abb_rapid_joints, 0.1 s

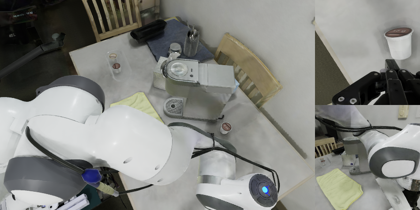R joints -30 38 -7 -100 9 139 -14, 531 -396 65, 0 1 -100, 49 87 1, 3. Camera 291 -336 888, 27 44 -86, 86 -51 0
MoveAbsJ [-29.9,38.3,-7.5,-100.4,9.2,139.0,-14.3], vmax, fine, tool0;
g_MoveTo 2.6;

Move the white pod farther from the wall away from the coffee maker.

MoveAbsJ [-32.1,30.5,-4.5,-114.2,12.9,152.8,-23.0], vmax, fine, tool0;
g_MoveTo 43.7;
